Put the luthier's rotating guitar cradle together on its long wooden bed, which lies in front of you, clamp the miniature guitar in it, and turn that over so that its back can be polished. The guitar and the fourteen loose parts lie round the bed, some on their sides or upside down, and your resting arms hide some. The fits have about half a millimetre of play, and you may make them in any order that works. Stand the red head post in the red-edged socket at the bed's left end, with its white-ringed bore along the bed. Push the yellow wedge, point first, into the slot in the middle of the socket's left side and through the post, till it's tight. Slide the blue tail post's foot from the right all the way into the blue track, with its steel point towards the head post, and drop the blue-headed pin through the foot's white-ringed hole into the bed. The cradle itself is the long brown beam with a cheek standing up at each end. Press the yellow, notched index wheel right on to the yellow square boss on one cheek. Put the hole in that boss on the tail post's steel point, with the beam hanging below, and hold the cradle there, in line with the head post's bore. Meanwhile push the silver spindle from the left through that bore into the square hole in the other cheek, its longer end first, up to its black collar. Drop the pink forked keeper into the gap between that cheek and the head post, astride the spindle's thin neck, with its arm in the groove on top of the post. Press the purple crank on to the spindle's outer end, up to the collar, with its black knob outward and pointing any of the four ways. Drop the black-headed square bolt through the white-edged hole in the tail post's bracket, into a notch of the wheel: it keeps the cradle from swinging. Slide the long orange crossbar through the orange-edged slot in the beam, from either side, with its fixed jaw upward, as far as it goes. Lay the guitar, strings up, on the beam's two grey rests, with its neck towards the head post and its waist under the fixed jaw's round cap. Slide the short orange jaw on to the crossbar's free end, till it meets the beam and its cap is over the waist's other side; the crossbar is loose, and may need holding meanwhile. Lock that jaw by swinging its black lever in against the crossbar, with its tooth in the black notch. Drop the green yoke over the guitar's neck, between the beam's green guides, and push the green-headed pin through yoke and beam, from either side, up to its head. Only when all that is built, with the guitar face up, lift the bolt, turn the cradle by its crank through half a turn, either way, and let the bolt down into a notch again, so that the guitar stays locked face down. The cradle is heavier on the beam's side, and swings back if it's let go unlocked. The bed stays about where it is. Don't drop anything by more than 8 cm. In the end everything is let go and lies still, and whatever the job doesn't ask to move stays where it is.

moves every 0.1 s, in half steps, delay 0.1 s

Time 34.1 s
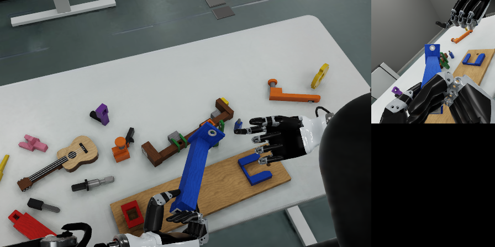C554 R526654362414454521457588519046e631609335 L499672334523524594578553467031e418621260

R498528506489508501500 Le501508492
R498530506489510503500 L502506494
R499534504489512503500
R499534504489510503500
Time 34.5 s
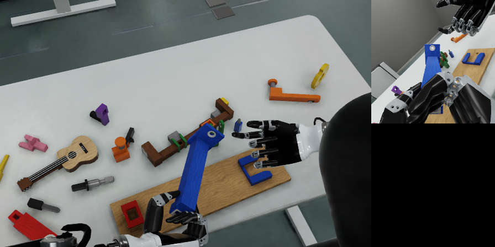C554 R526659364417454530457589516046e629612337 L498672334523525594578552467031e418622259

R497532501489508503500
R497530501489510503500
R497532497489510503500
R495534494489508503500
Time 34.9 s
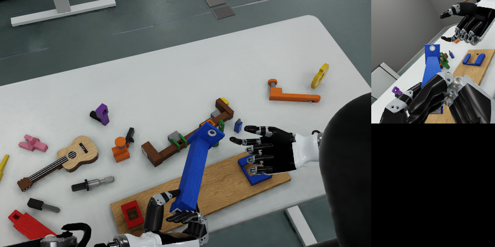C554 R525664364420454540456589513046e628616338 L499672334523524594578553467031e418622259

R495534494488508505500
R495532496488510505500
R497524497491508501500
R495522494491506501500
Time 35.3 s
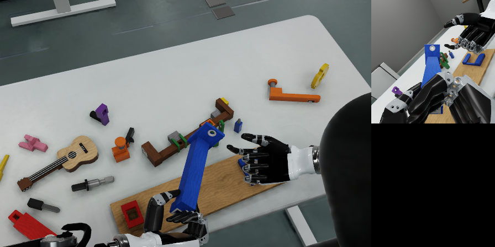C554 R524671364425456549454588509046e626622338 L499672334523524594578553467031e418622259

R494526492491506503500e497530497
R493530489490508505500e497536497
R496534492489510503500
R495532490489508503500
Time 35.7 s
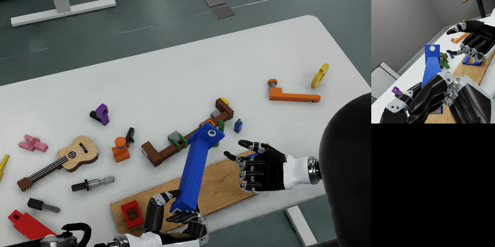C554 R523675362428457555452588506046e625626338 L499672334523524594578553467031e418622259

R494528492491508503500
R490528491490508505500
R486526491488508505500
R486524491488510505500
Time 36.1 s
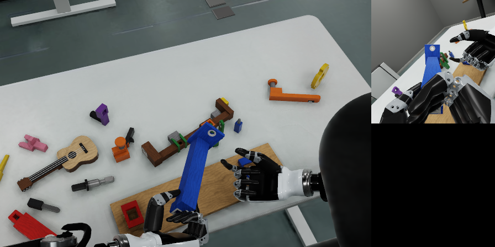C554 R521682361433460563450586502046e622632338 L499672334523524594578553467031e418622259

R486522491491510503500
R488522490491508503500
R490518493492506504500
R489508496493504502500
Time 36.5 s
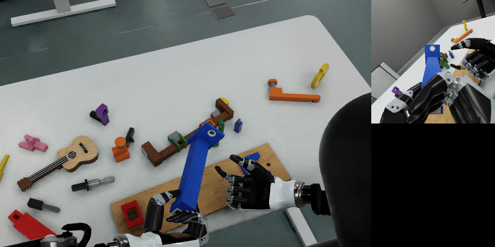C554 R519685359438462569448585501046e620637338 L499672334523524594578553467031e418622259

R486500498496504501500
R484494499497504501500
R484496497496502501500
R486496498496502501500
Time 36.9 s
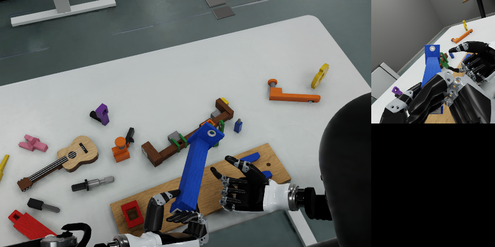C554 R516685359441464572447585499046e618638338 L499672334523524594578553467031e418622259

R488496498
R490496499497502501500
R490496499
R490496499497504501500
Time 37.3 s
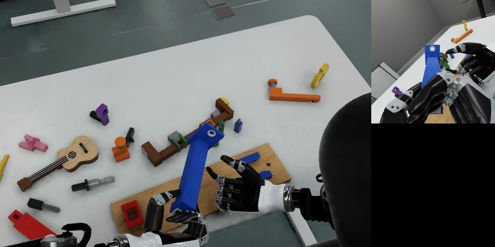C554 R514685359442465573447585498046e616639338 L499672334523524594578553467031e418622259

R490496499
R490498497 Le500508494
R490498499497502501500 Le501508492
R489498501496504501500 L499506496
